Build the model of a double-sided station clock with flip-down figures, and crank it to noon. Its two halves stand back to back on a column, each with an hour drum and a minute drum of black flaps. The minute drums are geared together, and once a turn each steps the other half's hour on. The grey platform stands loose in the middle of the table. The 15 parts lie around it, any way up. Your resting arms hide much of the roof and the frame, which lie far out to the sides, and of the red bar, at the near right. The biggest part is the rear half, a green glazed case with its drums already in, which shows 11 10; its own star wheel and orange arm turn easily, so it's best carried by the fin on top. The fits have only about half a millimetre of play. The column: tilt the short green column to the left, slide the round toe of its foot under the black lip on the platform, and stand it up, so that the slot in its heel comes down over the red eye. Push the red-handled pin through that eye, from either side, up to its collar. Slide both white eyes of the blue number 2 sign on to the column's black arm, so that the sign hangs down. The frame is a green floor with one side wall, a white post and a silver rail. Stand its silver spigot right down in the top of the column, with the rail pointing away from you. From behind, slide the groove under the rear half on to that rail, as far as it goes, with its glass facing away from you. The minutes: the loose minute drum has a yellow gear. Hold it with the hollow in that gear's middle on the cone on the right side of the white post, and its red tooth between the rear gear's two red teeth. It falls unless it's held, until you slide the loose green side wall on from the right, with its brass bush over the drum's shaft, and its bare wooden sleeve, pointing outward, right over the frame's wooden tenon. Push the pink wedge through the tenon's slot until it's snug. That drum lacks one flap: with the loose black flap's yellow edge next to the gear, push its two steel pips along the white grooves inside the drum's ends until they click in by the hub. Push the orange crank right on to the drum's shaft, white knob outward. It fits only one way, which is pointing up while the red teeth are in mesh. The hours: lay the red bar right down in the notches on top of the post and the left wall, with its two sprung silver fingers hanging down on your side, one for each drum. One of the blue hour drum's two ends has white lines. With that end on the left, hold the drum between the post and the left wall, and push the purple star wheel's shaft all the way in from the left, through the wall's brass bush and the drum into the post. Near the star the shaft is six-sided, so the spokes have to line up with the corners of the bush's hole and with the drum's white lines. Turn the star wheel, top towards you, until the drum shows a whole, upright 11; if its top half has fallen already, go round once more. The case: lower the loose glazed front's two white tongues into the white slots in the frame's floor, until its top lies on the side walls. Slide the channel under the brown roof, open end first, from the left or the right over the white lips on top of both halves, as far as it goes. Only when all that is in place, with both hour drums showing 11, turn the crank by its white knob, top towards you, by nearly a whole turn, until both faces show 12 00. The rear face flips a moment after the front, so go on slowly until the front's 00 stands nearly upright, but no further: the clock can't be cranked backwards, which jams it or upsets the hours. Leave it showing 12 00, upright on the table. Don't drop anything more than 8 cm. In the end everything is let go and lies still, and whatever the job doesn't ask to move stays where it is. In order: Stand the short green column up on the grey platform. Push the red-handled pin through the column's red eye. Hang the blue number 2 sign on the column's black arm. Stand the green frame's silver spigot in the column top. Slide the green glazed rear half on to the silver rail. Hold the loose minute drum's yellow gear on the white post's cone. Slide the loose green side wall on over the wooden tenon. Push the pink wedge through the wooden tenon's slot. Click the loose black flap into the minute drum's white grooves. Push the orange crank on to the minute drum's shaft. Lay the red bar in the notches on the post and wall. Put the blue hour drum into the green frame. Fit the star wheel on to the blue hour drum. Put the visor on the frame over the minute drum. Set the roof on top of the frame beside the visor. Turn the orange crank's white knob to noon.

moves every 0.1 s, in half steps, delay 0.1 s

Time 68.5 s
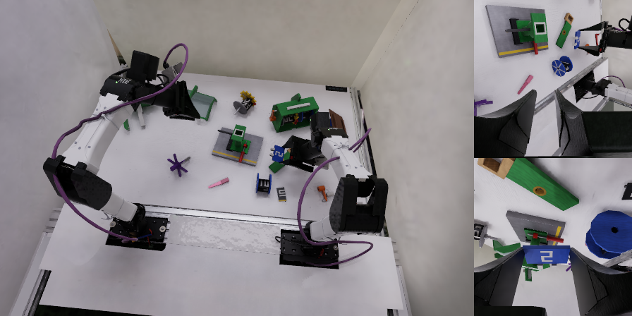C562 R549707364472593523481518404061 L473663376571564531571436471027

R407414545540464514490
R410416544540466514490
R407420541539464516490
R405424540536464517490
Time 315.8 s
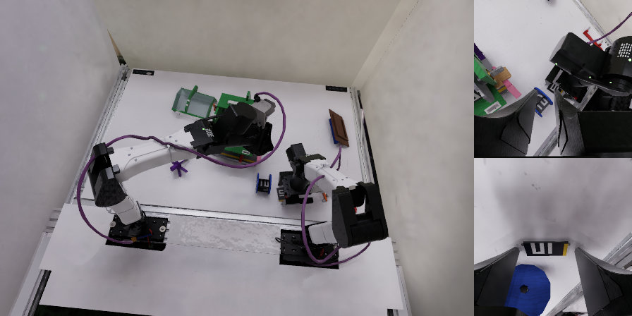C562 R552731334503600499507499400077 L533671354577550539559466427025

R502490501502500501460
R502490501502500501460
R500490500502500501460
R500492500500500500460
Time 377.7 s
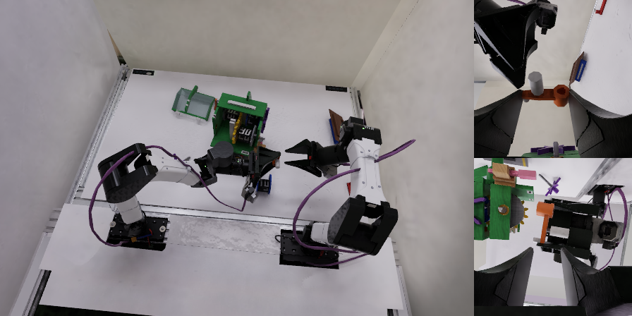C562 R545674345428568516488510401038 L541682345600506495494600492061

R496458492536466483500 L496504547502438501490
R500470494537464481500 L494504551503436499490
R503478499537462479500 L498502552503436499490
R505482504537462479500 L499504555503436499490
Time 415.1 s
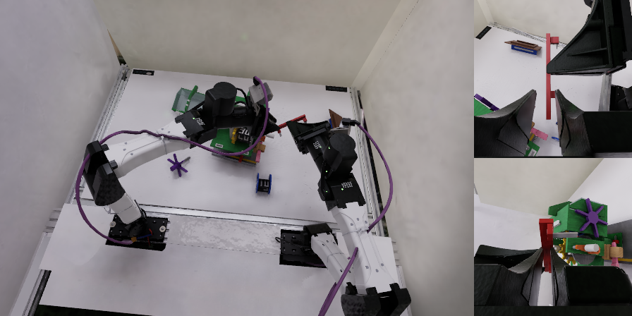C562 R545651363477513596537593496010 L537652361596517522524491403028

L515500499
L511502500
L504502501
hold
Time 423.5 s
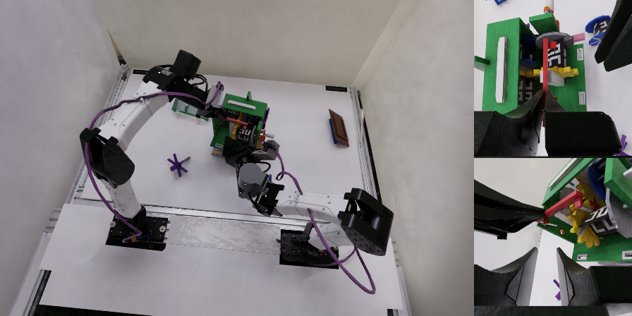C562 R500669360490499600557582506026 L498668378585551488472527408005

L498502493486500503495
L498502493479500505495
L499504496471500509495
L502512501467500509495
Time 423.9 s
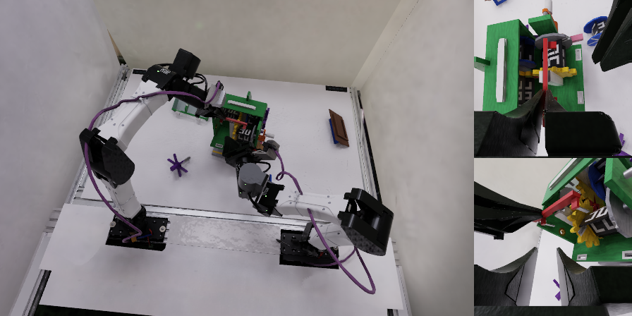C562 R500669360490499600557582506026 L497667378585551487471525408005

L501520503464498511495
L498520499462498510495
L498514499466498507495
L500510500469498504495
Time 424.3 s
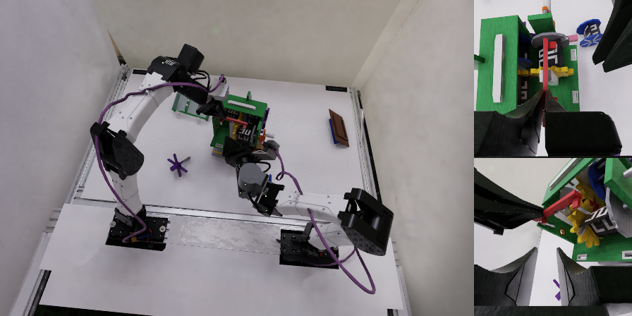C562 R500669360490499600557582506026 L498667379583553481470513405005

L500514500475498499495
L502516501480500497495
L504512501484500496495
L504514499486500497495
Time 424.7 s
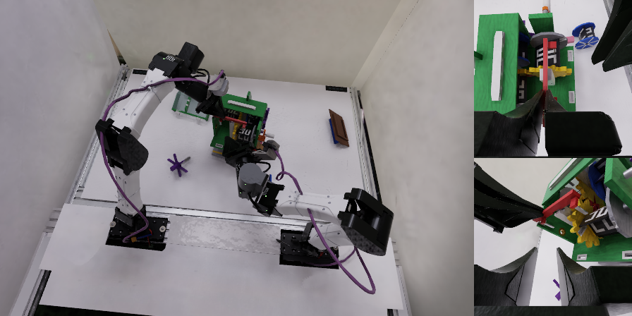C562 R500669360490499600557582506026 L497668379583552478471506404005

L504514499487500500495
L504514499487500500495
L504514499487500500495
L504512499489500500495
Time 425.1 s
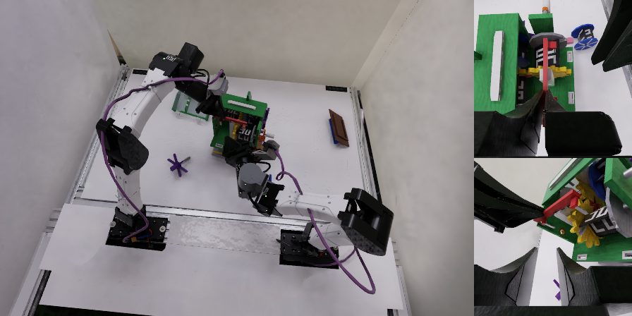C562 R500669360490499600557582506026 L497668379583551477471504404005

L503508499494500500495
hold
L501494498
L501494498
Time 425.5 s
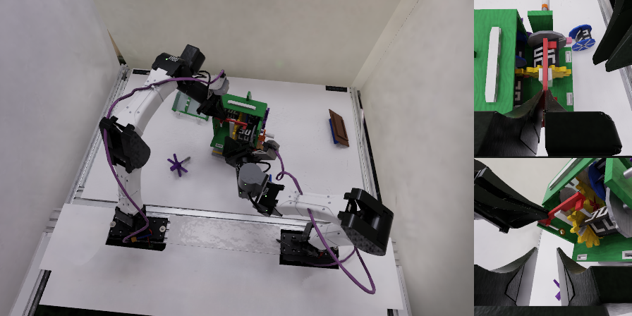C562 R500669360490499600557582506026 L497670379583550475471500404005

L501494498
L501494498
L501494498
L503494499
L501494498
L501496498
L501496498
L501496498
L503496499
L501496498
L501496498
L501496498
L501496498
L501496498
L501496498
L501498498
L500500500
L500502500
L497504501
L498504499
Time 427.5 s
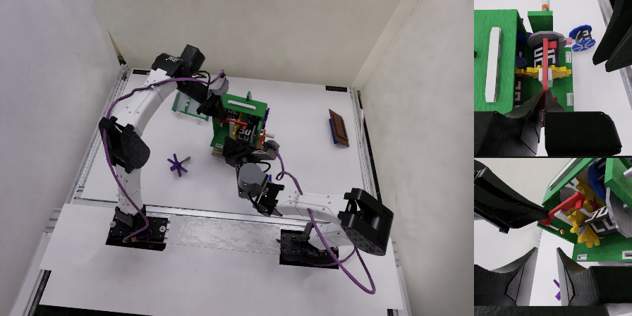C562 R500669360490499600557582506026 L497670379583550475471501404005

L500504500
L500504500
L500504500
hold
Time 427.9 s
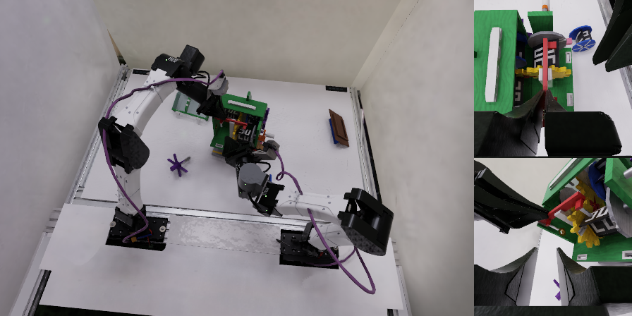C562 R500669360490499600557582506026 L497670379583549475471501404005

L500504500
L500504500
L500504500
hold
hold
L498504499
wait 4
L497504501
L497504501
L497506501
L497506503
L495506502
L495508502
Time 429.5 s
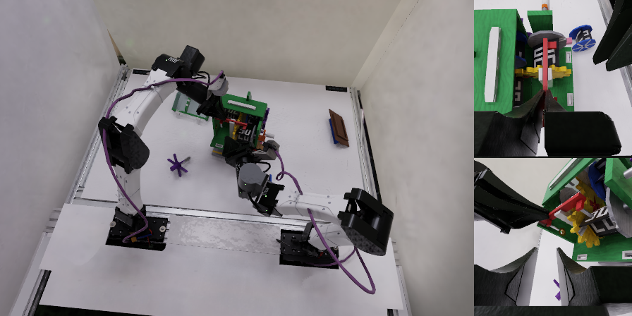C562 R500669360490499600557582506026 L497670379583549475471501404005

L495508502
L495508502
L494508504
L495508502
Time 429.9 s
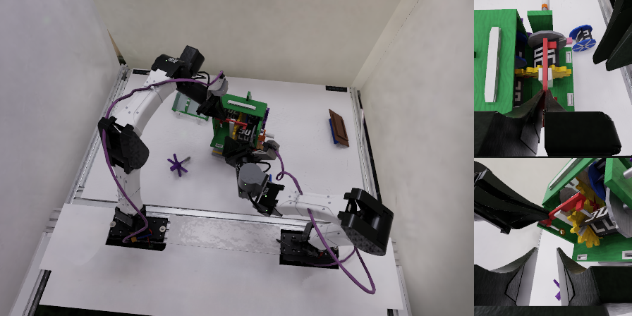C562 R500669360490499600557582506026 L497670379584549475471502404005

L495508502
L497508503
L497508503
L497506503
L497506503
L497506503
L497506503
L497506503
L498506506
L498506506
L498506506
L498506506
L499506504
L499506504
L499504504
L499504504
L499504504
L499504504
L499504504
L500500500
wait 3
R514520486492498487540
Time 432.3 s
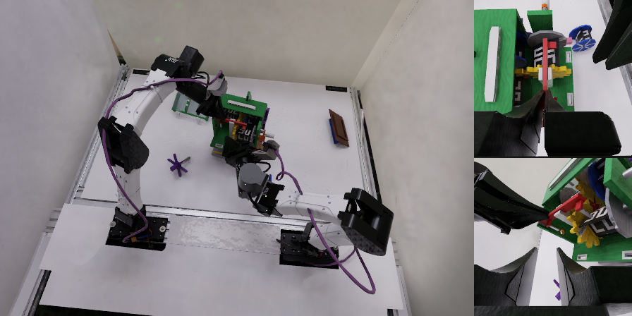C562 R500669360490499600557582506026 L497671379584549475471501404005

R530540470486498474540
R543558458480498461535
R551570448476496455509
R555588448471498449505
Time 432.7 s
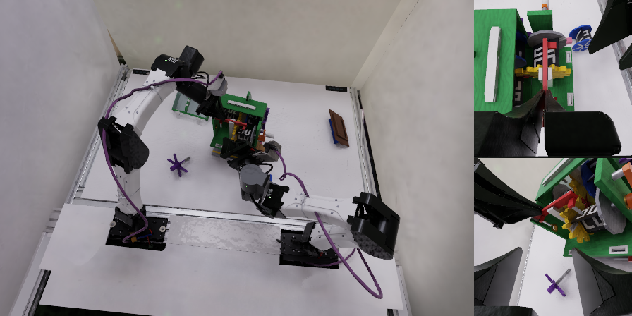C562 R503671357489505599564577504070 L497671379584549475471501404005

R559602447469500444500
R564606446470500440500 L500500500500500500517
R568606446470500440500 L500500500500500500517
R572602447472502441500 L500500500500500500515
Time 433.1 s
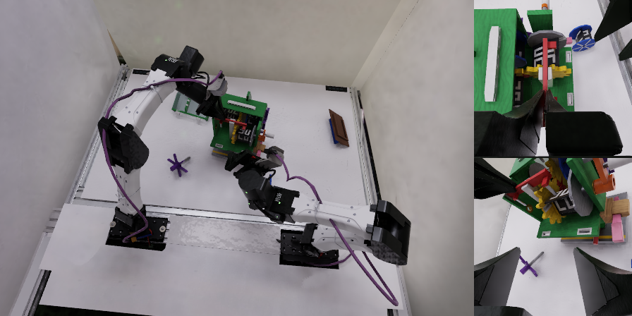C562 R508680350488519597579562498073 L497671379583549475471501404013

R575600446472504441500 L503494499
R575596446474504442500 L488486504
R576588449476504442500 L474478508
R577578451478504443500 L462470512
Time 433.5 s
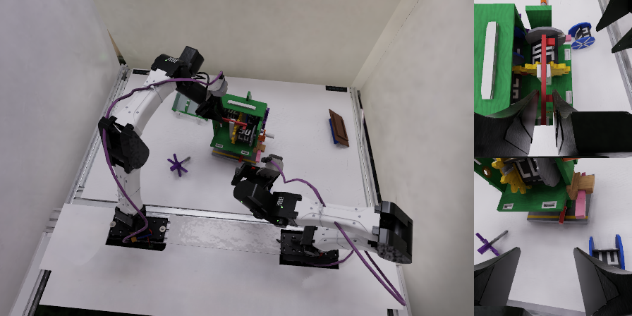C562 R515694342492536593592539493073 L496671380583551475471499404021

R576572453480504444500 L457462512502504494500
R575568452482504445500 L472468501503506492500
R572562454481504446500 L489476490503508492500
R556538469488504462500 L484476473492494499500
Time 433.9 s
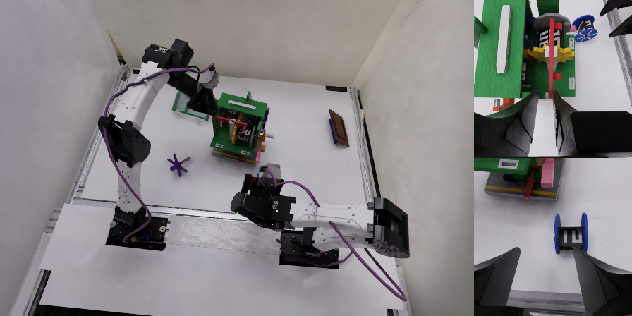C562 R524706334502548588599513491073 L489668384582552477474499404021

R540516484495504477500 L475466470486480503500
R523498495502504490500 L460476464480468508500
R513494498 L448484462479460512500
R509492499 L448496468481456510519
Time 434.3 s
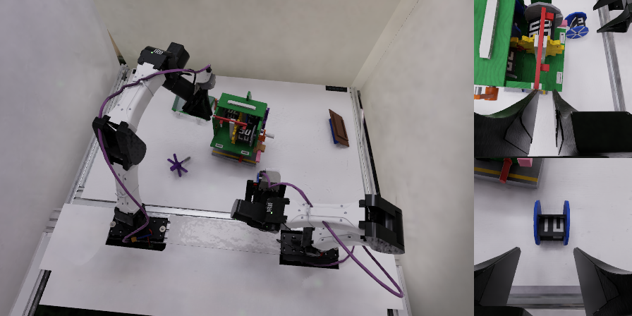C562 R529710331509551585599501489073 L484670379581555478483486402021

R508492501 L451504478485456512519
R506492502 L455514484485456512513
R505492504 L455520488485456512500
R503492503 L455524488485454512500
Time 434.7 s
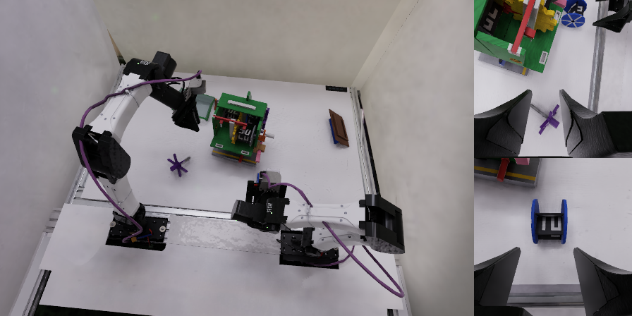C562 R529710330510552585599500489073 L474674373578562487507472404040

R503494503 L453522487487454512500
R503494503 L453522487487454512500
R501496503 L453522487487456512500
L453526487487456512500
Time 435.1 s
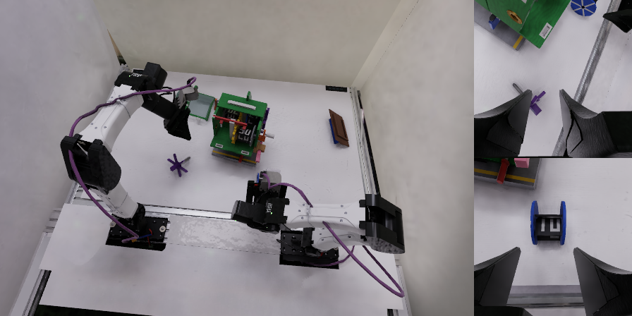C562 R530709331510550586599499489073 L465681369572569495532461414040

L452528487486456514500
L452528485486456514500
L452528485486456514500
L450530484486456514500
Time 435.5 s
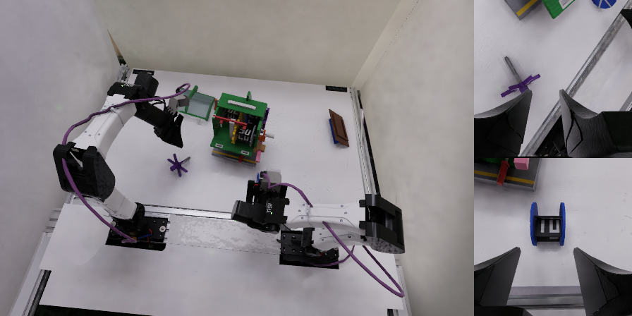C562 R530709331510550586599499488073 L456688365564577501554455429040

L450532484486456514500
L450540486486456516500
L453542487486458514500
L468532495492470510500
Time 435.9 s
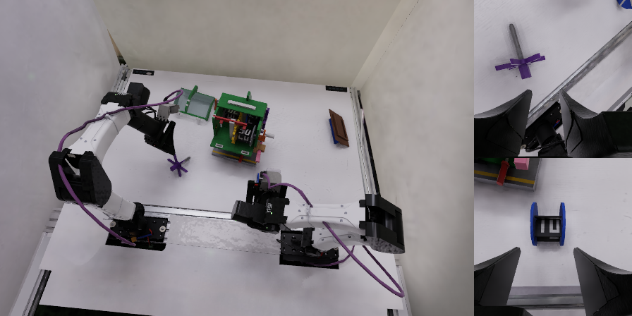C562 R530709331510550586599499489073 L447696360555583503573454450040

L477530500498476506500
L485526505503484503500
L488528504506486502500
L491522507508488503500
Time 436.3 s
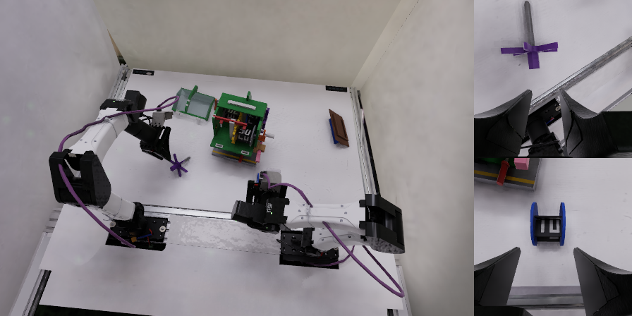C562 R530709331510550586599499489073 L442702357549587502582455464040

L495518509508490501500
L496512511511492500500
L498510512511494498500
L498510510511494498500
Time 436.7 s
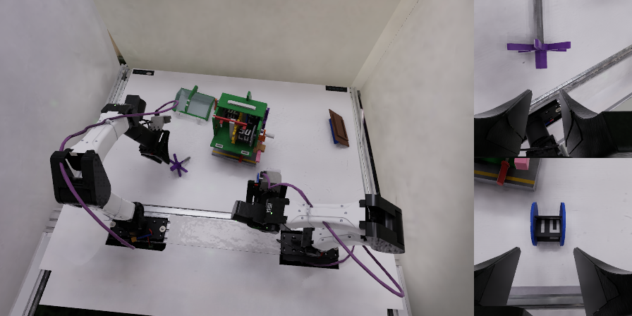C562 R530709331510550586599499489073 L440706356546589502585456470040

L498508510511496498500
L498508510510496497500
L500502511511496498500
L502498511511498498500
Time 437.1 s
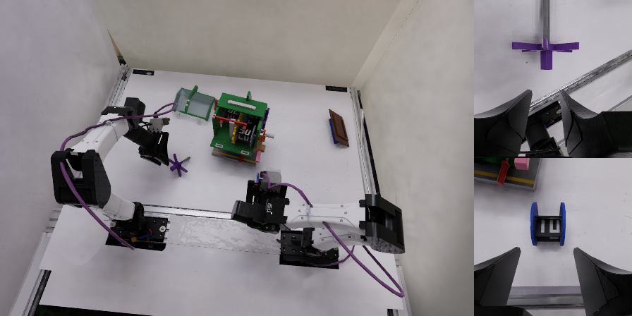C562 R530709331510550586599499489073 L439708356545589502586457473040

L505496510512500496500
L507494511512500496500
L507494511512502496500
L507494511512502496500
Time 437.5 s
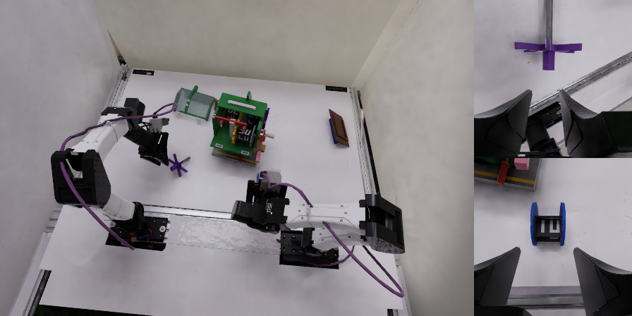C562 R530709331510550586599499489073 L439709356545589503587458473040

L507494509510502495500
L506494506508500496500
L507496505
L506498502
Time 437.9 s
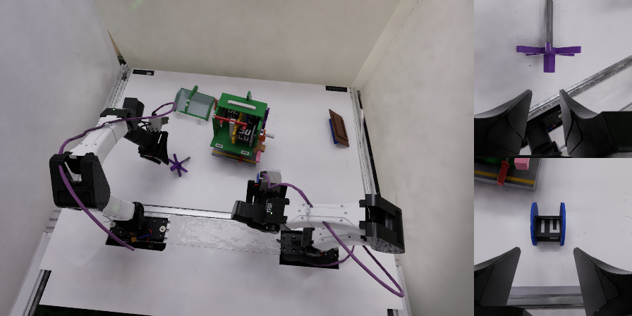C562 R530709331510550586599499489073 L439708357545589507587459472040

L506498500
L505498498
L505500498
L503500497
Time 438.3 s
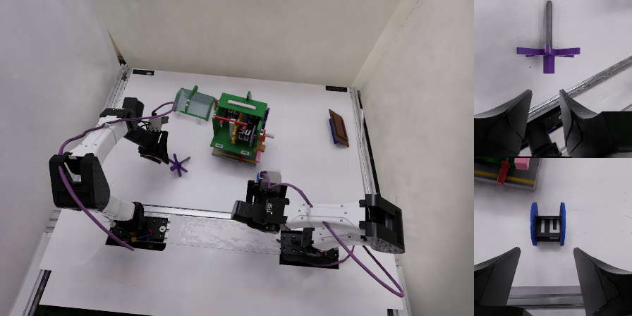C562 R530709331510550586599499489073 L439708358545589508586458471040

hold
hold
hold
hold
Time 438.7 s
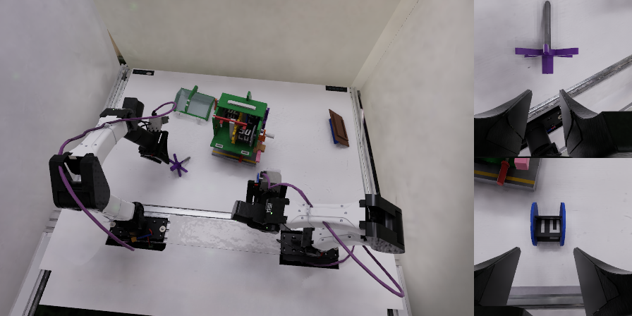C562 R530709331510550586599499489073 L439708358546588508586458471040

R502510507
R502518511499500502500
R503526516
R507536517
R509542516
R507544515495496496500
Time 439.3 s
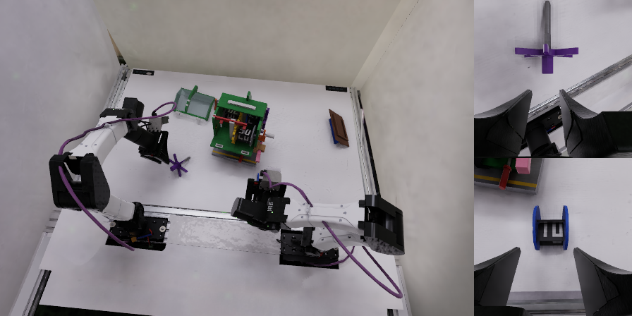C562 R529710333510549587599502488073 L439708358546588508586458471040

R506544513494496498500
R505542510495496496500
R503540510495496496500
R504538508495496496500
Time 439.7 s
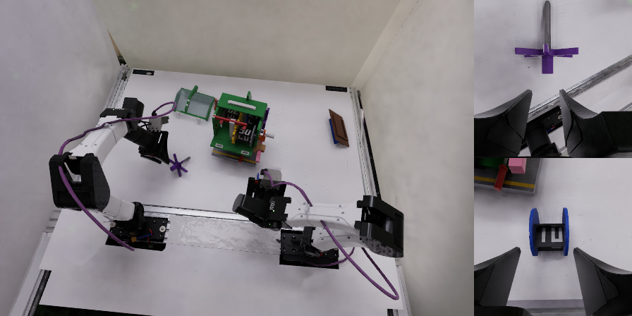C562 R530713335510549587599503487073 L439708358546588508586458471040

R505540508495496496500
R508540507496496494500
R507538505494496494500
R506532500494496494500
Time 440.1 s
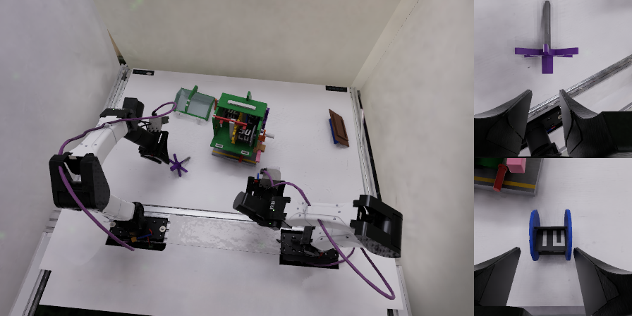C562 R529716337509549587599504488073 L440708358546588507586458471040

R507528498494496494500
R510526497494496494500
R512526496494498494500
R512526496494498494500
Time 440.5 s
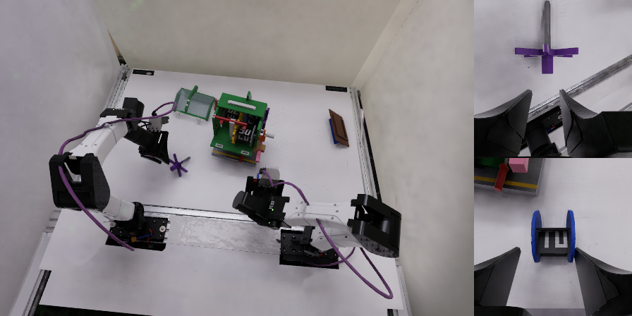C562 R529716338509549587599504488073 L440708358546588507586458471040

R512522496496498494500
R505514498
R500504500
hold
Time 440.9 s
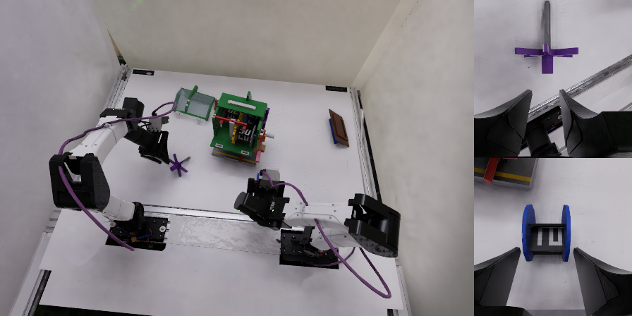C562 R530719337509550586599500489073 L440708358546588507586458471040

hold
hold
hold
R500500500500500500460
